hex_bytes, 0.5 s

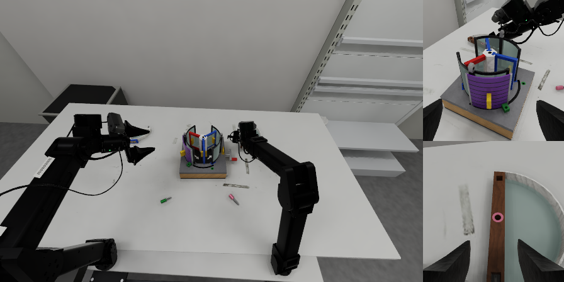R 195 673 597, 13 62 77, 98 1 -17, 46. L -208 475 393, 81 38 45, 49 0 -87, 87. Camera 739, 3 77 64, 100 -3 0

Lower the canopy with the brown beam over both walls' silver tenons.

7ED8088A47B68138267B08008008007FF8067F9012
